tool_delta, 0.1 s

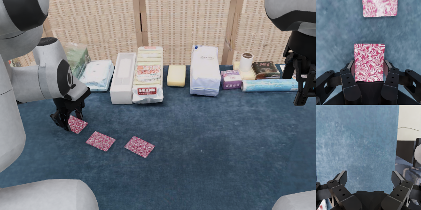R 288 425 487, 1 100 0, -4 0 -100, 85. L -329 732 693, 0 100 0, -49 0 -87, 53. Camera 748, -3 69 72, 100 4 0

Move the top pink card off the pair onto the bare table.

L500500500500500500489
